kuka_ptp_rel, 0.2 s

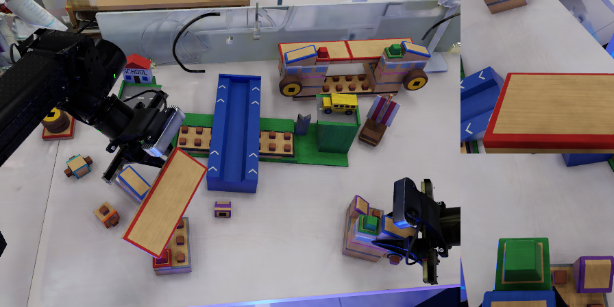R joints -23 86 51 -61 -51 -100, 253 -266 96, 20 74 -64, 96 -27 0, 31. L joints -16 117 109 -82 45 105, 346 80 171, -22 -68 -70, -88 44 -16, 13. Camera -2 0 710, 56 -2 -83, -2 -100 1

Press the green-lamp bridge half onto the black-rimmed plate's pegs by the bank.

R: PTP_REL {A1 0.12, A2 -0.17, A3 -0.05, A4 0.12, A5 0.12, A6 0.26}
R: GRIP(0.0)
L: GRIP(0.0)
